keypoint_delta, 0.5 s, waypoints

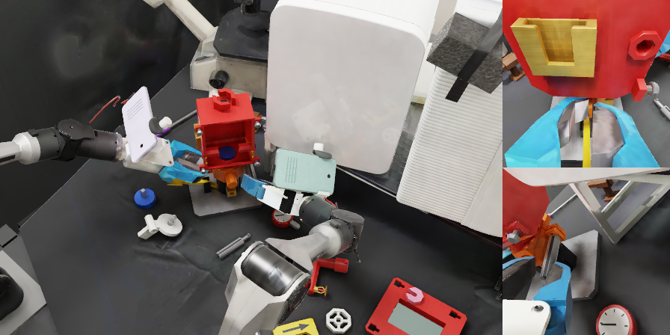R 4 1028 785, -48 45 76, 84 49 24, 23. L -104 1024 828, 84 50 20, 22 0 -97, 10. Camera 1119, 0 78 63, 100 0 0

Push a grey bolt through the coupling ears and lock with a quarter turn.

R471498494553529521555489521 L500500500498500509502500491
